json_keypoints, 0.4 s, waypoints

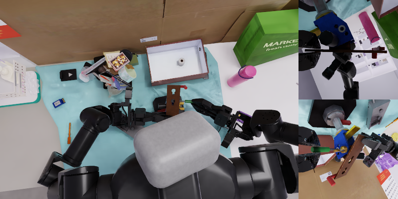R 257 -172 145, 57 78 -25, 49 -8 87, 13. L 201 -62 155, -15 -99 -1, -42 5 90, 5. Camera 139 44 1116, 16 -2 -99, -12 -99 0
{"right": {"points": [188.2, -266.1, 174.3, 248.5, -170.7, 130.4, 264.5, -173.3, 159.0]}, "left": {"points": [218.5, 56.8, 157.0, 195.4, -61.2, 166.7, 206.0, -62.5, 144.1]}}

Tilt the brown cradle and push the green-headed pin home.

{"right": {"points": [189.7, -257.7, 175.8, 253.0, -162.6, 137.9, 262.7, -164.2, 155.4]}, "left": {"points": [218.4, 56.2, 156.9, 196.3, -61.9, 164.4, 204.8, -63.0, 146.4]}}
